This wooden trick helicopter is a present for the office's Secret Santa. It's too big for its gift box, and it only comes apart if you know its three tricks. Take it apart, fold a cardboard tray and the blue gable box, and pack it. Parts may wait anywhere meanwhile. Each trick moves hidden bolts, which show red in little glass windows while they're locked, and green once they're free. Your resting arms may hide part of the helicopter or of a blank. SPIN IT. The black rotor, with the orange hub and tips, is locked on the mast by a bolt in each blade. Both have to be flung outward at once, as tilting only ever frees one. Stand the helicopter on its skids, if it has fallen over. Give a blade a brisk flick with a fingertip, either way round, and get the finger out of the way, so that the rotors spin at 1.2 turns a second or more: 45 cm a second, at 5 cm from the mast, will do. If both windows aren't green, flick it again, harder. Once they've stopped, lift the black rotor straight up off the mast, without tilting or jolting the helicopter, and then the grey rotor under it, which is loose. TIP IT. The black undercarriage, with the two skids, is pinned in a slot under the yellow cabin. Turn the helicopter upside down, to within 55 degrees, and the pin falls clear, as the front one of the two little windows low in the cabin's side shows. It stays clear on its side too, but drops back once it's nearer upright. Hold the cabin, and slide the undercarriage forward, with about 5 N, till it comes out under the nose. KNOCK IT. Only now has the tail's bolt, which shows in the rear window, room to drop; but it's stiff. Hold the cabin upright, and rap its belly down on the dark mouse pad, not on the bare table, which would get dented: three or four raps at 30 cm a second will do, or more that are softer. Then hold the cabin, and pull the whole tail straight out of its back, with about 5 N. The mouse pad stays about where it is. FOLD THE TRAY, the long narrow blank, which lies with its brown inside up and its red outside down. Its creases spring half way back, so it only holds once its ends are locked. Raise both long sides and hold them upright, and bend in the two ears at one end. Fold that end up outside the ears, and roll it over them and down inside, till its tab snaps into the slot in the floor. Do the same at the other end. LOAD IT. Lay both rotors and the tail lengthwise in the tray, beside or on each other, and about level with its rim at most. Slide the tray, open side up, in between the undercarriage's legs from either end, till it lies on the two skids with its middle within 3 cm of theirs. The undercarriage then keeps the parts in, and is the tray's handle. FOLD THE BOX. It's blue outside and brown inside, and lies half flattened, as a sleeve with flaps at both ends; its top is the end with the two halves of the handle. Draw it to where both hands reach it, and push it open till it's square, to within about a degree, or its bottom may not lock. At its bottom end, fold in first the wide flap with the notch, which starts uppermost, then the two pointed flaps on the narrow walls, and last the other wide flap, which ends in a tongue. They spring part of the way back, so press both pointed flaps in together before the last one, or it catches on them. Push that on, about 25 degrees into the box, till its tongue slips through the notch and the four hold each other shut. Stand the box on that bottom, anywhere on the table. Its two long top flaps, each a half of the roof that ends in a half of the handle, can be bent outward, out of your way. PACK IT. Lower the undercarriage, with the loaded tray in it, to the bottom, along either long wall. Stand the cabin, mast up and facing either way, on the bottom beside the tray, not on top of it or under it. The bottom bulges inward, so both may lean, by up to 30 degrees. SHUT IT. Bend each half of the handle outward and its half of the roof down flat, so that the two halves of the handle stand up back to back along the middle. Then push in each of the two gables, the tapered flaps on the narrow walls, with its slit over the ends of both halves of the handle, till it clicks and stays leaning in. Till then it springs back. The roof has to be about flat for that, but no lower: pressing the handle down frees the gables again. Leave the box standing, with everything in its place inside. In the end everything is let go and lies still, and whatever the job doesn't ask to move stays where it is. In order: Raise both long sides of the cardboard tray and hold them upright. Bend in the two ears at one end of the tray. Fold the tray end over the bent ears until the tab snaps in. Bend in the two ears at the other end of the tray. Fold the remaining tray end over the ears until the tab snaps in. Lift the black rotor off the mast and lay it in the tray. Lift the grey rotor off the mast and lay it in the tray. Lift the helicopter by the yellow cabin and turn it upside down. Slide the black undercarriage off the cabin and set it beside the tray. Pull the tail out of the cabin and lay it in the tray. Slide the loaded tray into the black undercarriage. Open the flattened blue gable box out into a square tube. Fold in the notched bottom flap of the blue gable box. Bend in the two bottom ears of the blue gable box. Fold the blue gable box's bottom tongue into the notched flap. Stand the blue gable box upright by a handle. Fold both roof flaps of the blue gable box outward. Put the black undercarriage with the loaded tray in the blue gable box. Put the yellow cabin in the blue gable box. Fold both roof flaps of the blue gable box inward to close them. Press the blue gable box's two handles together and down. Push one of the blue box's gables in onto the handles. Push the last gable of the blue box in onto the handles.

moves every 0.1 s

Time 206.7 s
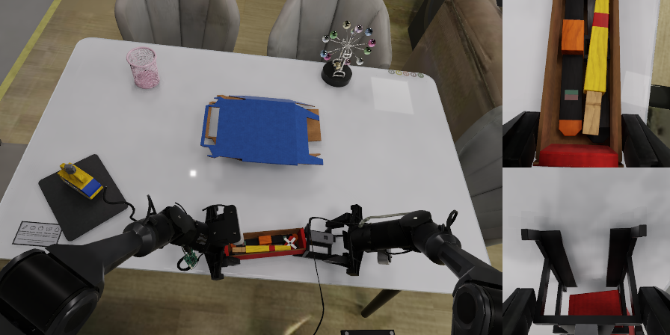C559 R561695317442580514479502402069 L505695312559580509512502401054

L505504494
L506504497499504500500
L508505501499506500500
L510505506499509500500
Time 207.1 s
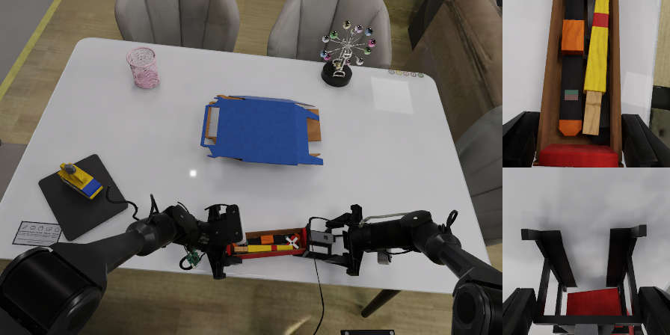C559 R561695317442580514479502402069 L507695313560580508510503401054

L511505509499511501500
L509505513499513501500
L508506515499514502500
L504506509499511502500
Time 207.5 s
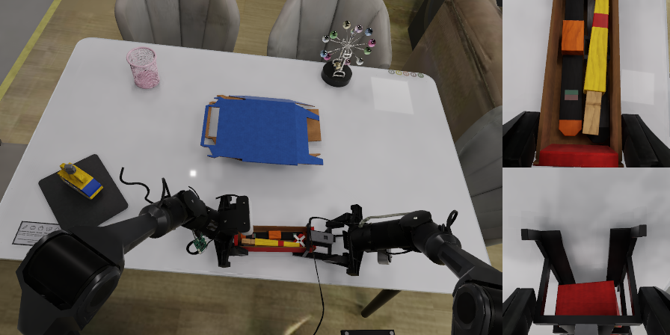C559 R561695317442580514479502402069 L511696319560580502499503400054

L501506502499507501500
L499505497498504501500
L499504496498503501500
L500503496498503501500
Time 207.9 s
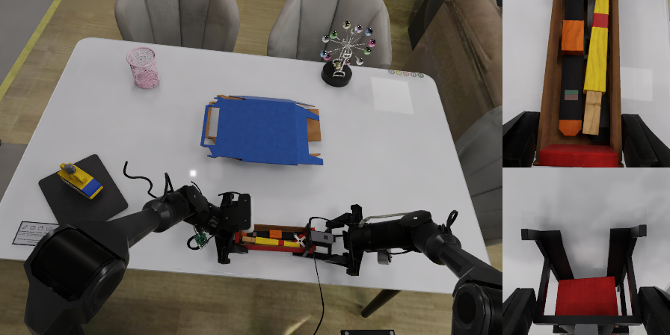C559 R561695317442580514479502402069 L511696320560580500496503400054

L500503496499503501500
L499504496
L499504496
L499504496
L499504495
L499504496
L499504496
L499504496
L499504496
L499504496
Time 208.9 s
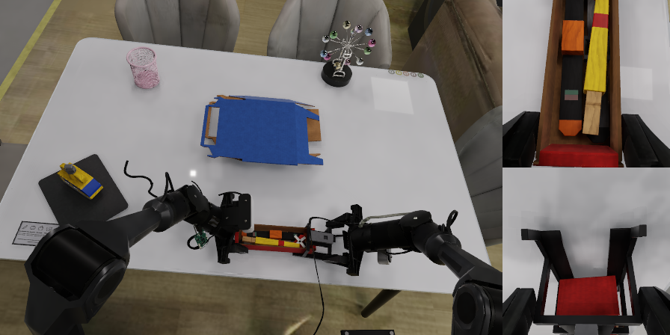C559 R561695317442580514479502402069 L511697320560580500495503400054

L499503496
L499502497
L500501498
L500501497
L500501497
L500501498
L499501498
L499501498
L499501498
L500501498
L501501500499503500500
L502501503499504500500
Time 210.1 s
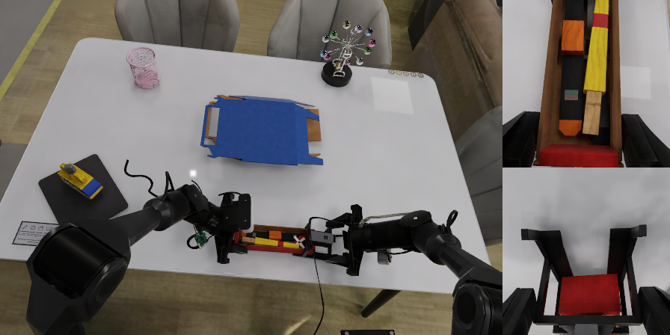C559 R561695317442580514479502402069 L511697320559580498494502400054

L502501505500506499500
L503501507500507499500
L503501507501507500500
L503501506501507501500
